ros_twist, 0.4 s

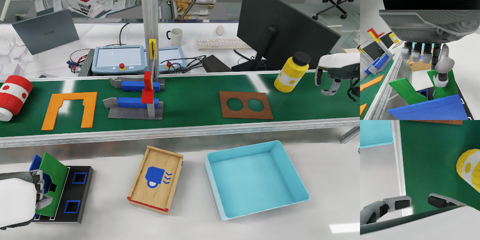R 657 -521 319, 0 0 -100, 100 3 0, 23, tips -26 100 206, -24 140 209, -33 93 138, -54 91 136, -77 93 132. L 350 392 182, 33 7 -94, 1 -100 -7, 3, tips 4 119 189, 7 138 191, 21 107 130, 41 110 127, 63 116 119. Camera 182 11 825, 56 -6 -83, -4 -100 5

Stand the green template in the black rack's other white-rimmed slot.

right_twist: {linear: {x: 0.000, y: 0.000, z: 0.000}, angular: {x: 0.00, y: 0.00, z: 0.00}}
right_gripper: {position: 0.028}
right_thumb: {thumb_x: 0.000, thumb_y: 0.000, thumb_z: 0.000}
right_index: {index_x: 0.000, index_y: 0.000, index_z: 0.000}
right_middle: {middle_x: 0.000, middle_y: 0.000, middle_z: 0.000}
right_ring: {ring_x: 0.000, ring_y: 0.000, ring_z: 0.000}
right_little: {little_x: 0.000, little_y: 0.000, little_z: 0.000}
left_twist: {linear: {x: -0.006, y: 0.001, z: -0.013}, angular: {x: 0.00, y: 0.00, z: 0.00}}
left_gripper: {position: 0.000}
left_thumb: {thumb_x: 0.000, thumb_y: 0.000, thumb_z: 0.000}
left_index: {index_x: 0.000, index_y: 0.000, index_z: 0.000}
left_middle: {middle_x: 0.000, middle_y: 0.000, middle_z: 0.000}
left_ring: {ring_x: 0.000, ring_y: 0.000, ring_z: 0.000}
left_little: {little_x: 0.000, little_y: 0.000, little_z: 0.000}
